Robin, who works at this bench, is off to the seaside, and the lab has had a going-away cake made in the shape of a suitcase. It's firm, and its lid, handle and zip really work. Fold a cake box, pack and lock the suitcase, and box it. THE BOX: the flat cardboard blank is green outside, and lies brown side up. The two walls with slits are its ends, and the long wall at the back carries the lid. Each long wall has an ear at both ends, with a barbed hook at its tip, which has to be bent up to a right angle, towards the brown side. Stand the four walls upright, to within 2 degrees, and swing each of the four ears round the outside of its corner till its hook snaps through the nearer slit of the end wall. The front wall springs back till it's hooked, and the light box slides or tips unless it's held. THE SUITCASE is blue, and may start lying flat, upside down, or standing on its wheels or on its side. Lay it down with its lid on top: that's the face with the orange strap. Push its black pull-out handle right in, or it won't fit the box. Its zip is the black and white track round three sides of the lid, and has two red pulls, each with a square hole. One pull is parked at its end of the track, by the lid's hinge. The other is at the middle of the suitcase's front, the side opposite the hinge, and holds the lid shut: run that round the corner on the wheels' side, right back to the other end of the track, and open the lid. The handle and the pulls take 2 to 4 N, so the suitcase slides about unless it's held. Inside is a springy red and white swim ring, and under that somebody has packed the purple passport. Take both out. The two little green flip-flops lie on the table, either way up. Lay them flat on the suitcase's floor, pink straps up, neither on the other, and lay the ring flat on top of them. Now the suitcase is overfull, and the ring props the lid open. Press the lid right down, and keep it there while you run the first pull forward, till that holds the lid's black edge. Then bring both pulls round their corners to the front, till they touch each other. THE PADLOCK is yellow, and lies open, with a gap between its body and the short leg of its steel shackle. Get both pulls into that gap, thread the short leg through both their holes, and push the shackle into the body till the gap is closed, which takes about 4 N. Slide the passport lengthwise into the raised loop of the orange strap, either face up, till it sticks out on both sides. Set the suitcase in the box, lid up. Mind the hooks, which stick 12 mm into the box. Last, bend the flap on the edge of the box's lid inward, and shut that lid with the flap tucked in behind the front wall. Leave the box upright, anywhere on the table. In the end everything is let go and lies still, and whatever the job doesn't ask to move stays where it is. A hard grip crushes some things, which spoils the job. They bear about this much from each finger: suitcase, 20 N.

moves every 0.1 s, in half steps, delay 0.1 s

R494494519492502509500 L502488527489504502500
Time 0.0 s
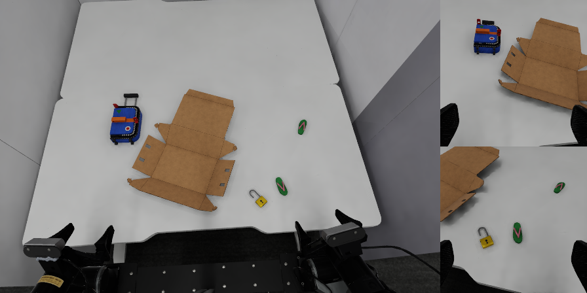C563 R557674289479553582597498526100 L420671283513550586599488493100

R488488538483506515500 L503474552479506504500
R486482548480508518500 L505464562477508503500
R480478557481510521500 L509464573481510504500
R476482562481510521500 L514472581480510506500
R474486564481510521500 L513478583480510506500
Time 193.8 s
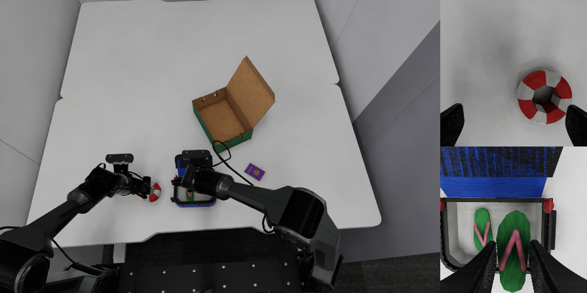C563 R482711323499597526600500503026 L428714322499596527600501499090

R502530500
R502560502
R504578501
R502584502
R500580502
R499564504
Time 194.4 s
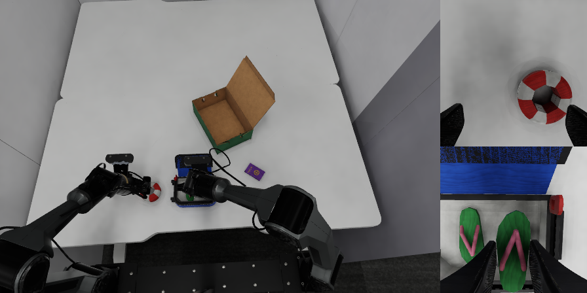C563 R483722322501597525600498503026 L428714322499596527600501499090

R500552502
R500536502
R502528502
R502518502500500502514
R502512502500502502512
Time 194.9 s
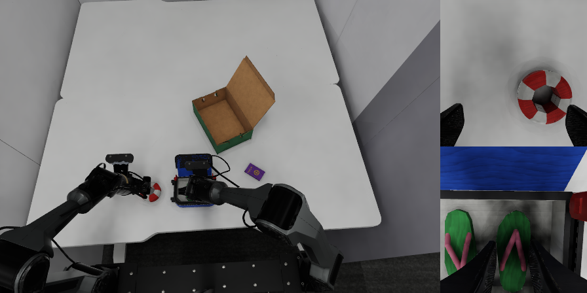C563 R482732322501597526600498504029 L428714322499596527600501499090

R504508501500502502506
R502506502
R502504502
R502504500
R504504501
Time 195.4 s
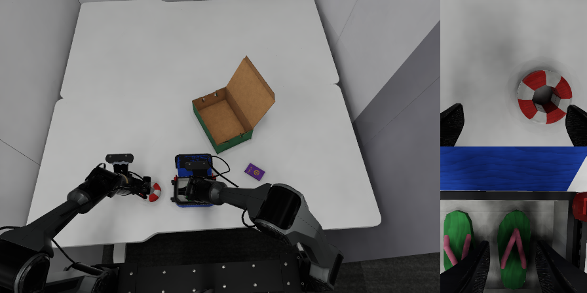C563 R482732323500597526600499503037 L428714322499596527600501499090

R504504501
R503472503
R502440502
R502414500
R500398500
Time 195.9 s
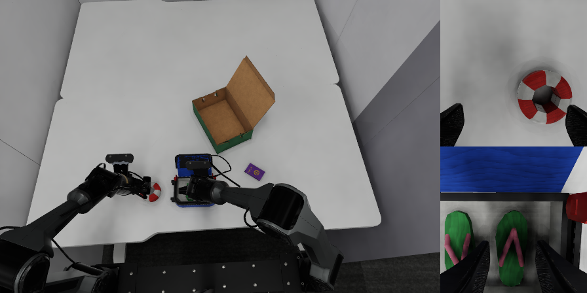C563 R482729323500597526600499503037 L428714322499596527600501499090

R498394498
R499396496
R499428494
R499458494
R499478494
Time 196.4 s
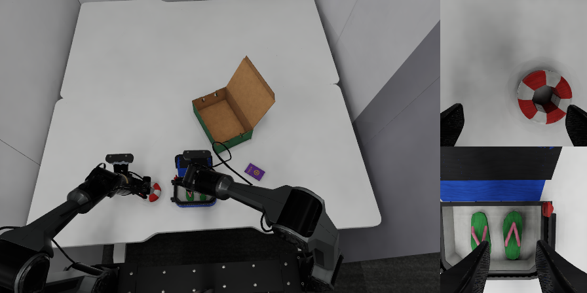C563 R482713324500596527600500502037 L428714322499596527600501499090

R499484494
R497484493
R497484495
R497486497
R498490498
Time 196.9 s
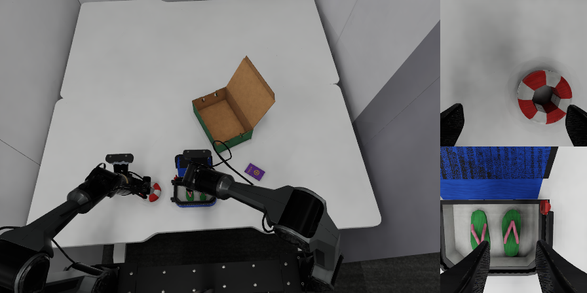C563 R482712323500597526600500502037 L428714322499596527600501499090

R498496498
hold
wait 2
R529500498502498498500 L522516503500498500500
R558500496506500499500 L544532505500496500500
R570504497506500499500 L552540507
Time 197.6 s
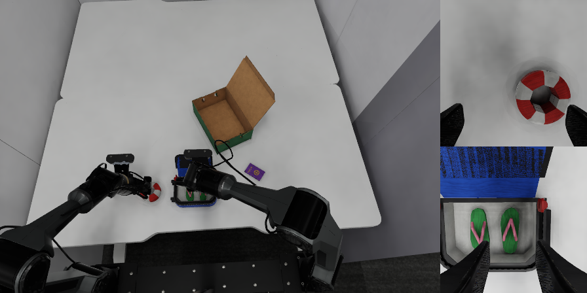C563 R485710322500597526600499502037 L429715322499596526600501500090

R577506502508500502500 L541542507
R580506507510500502500 L531540507502498500500
R574506506510500502500 L523536505
R576504506510502502495 L516536503
R577504504510502502495 L508536502
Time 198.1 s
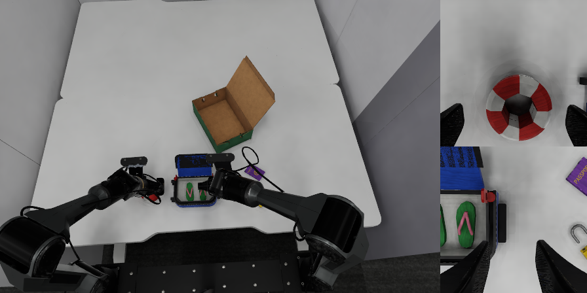C563 R501710321500595530600498503037 L436723323499596527600500503090

R573504505510502502495 L504534501
R548506506508502502500 L502524498
R540506506506500501500 L502520498
R536504504 L502518498
R538504504506500501500 L502518498
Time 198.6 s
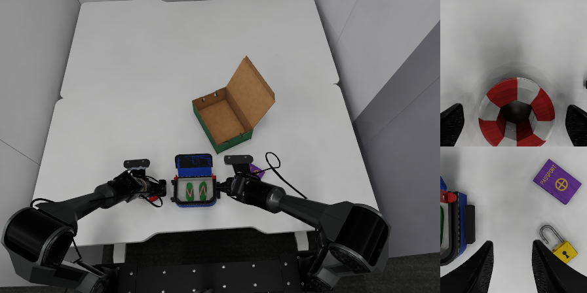C563 R512710321500594534600499502031 L437728323499596527600500503090

R534506503 L502518498
R528506504 L502516498
R523506505 L502514498
R522506503 L500512498
R520506502504498499500 L500512498
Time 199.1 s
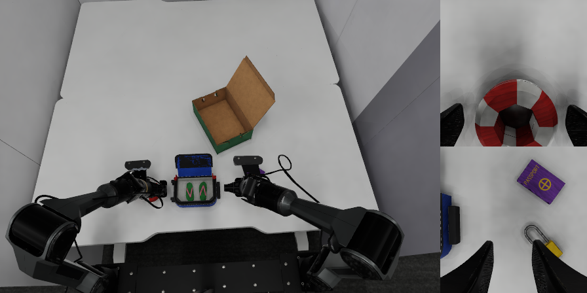C563 R518710320500594535600500501031 L437730324499596527600500503090

R520506502 L501514496
R518506504 L500512498
R511506504 L500510498498500502495
R507504504 L500508498498502502495
R503504503 L500506498498502500494
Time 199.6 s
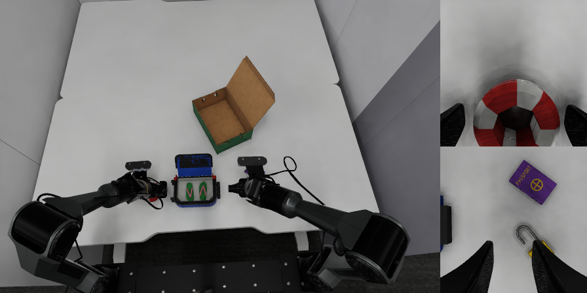C563 R521710320500593537600499502031 L437731324499596527600501503088

R503506503 L502504498500502500494
R503506503 L502504498500502500494
R503506503 L500504498500500500494
R503506503 L500504498498500502494
R502504502 L500502498500500502494
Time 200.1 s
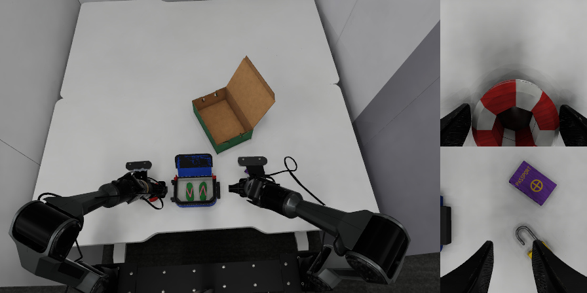C563 R521710321500593537600499502031 L437731324499596527600500503077

L500500500500500500494
L500500500500500500494
L500500500500500500494
L500500500500500500495
L500500500500500500495
